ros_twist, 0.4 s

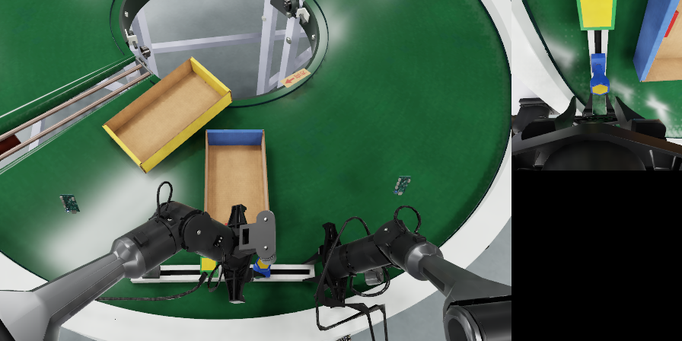R 217 -157 18, 1 55 -84, 100 -1 0, 30. L 213 -45 119, 1 -54 -84, 100 -3 3, 46. Camera -2 2 850, 48 -6 -88, -2 -100 5

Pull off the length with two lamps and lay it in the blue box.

right_twist: {linear: {x: 0.000, y: 0.000, z: 0.000}, angular: {x: 0.00, y: 0.00, z: 0.00}}
right_gripper: {position: 0.000}
left_twist: {linear: {x: -0.021, y: 0.042, z: -0.002}, angular: {x: 0.34, y: -0.45, z: -0.45}}
left_gripper: {position: 0.046}
